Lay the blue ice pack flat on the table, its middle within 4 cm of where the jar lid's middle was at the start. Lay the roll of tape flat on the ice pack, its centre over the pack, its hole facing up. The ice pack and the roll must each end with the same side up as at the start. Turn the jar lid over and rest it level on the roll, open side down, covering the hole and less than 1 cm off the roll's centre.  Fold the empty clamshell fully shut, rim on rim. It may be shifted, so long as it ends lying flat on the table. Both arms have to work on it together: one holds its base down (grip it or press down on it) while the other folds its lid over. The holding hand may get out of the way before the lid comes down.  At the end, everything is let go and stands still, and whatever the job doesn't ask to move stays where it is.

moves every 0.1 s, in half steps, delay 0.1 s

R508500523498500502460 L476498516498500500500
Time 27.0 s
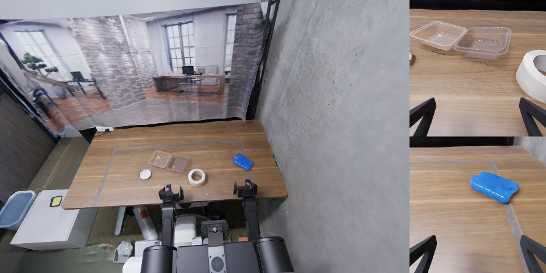C549 R565769389494537593600500507099e585779277 L452770377494538592600497508099e448779262

R514500544496498502460 L457498530496502500500
R530498583487498505460 L408494553490504503500
R545496609478498504460 L377492562483504504500
R554494626475498506460 L356492570479504508500
R553498628473498507464 L362494571475506506500
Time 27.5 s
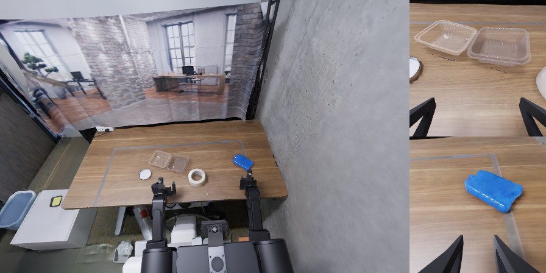C549 R569769404489548587599505510026e588777291 L437768387499545589600496503099e437775271

R556510626471498505483 L364500575471506505500
R554514626471498507500 L363500579471506505500
R554516624471498507500 L369506587473506505500
R554520622473498507500 L376514590474508503500
R549528611473500507500 L415542582470508501500
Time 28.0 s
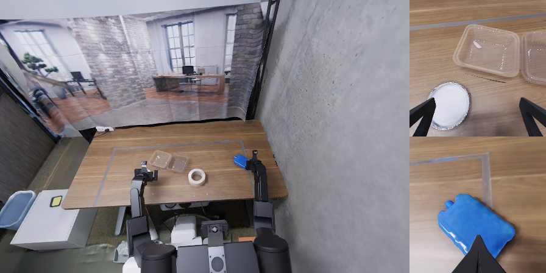C549 R580769434482564575598514512000e595762323 L408766407505562579600500494099e414759293

R542536599473500505500 L437558570470506501500
R529546571477498506500 L470576537478504500500
R525550551481500504500 L485578513486498499500
R521552526486502501500 L499560494492498499500
R515554510488502499500 L505534492492500499500
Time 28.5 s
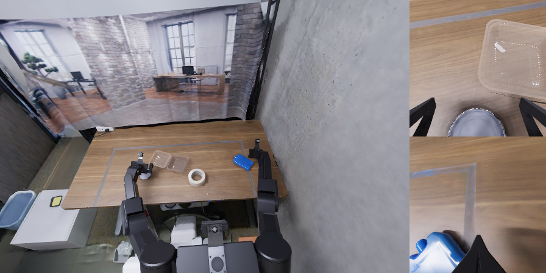C549 R587776455477573565597521511000e598741344 L397776419507572569600500490099e409744310

R510532501 L508514497
R510512499 L508510499
R508496503 L508510499
R508492503 L508510497
R508492505 L508508499
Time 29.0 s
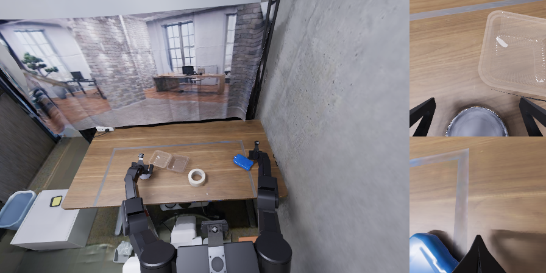C549 R587781455477574563597522510000e598737347 L397777419507572569599500490099e409744310

R508490505 L504506498
R508492503 L502506498
R506496501 L500504498
L500504498
L500504498
